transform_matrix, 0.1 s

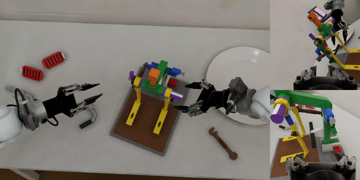R 555 -120 104, 27 72 -64, 91 -40 -6, 88. L 515 146 194, 55 -80 -25, -70 -28 -65, 34. Camera 113 -1 1092, 42 3 -91, 8 -100 0
right matrix: 0.302 0.913 0.273 0.555 0.569 -0.402 0.717 -0.120 0.765 -0.061 -0.641 0.104; gripper: 0.088
left matrix: -0.452 -0.704 0.548 0.515 -0.531 -0.281 -0.799 0.146 0.717 -0.652 -0.247 0.194; gripper: 0.034

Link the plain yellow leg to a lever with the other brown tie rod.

right matrix: 0.246 0.935 0.256 0.583 0.550 -0.352 0.757 -0.124 0.798 -0.045 -0.601 0.078; gripper: 0.089
left matrix: -0.363 -0.752 0.551 0.505 -0.513 -0.332 -0.791 0.158 0.778 -0.570 -0.265 0.200; gripper: 0.035
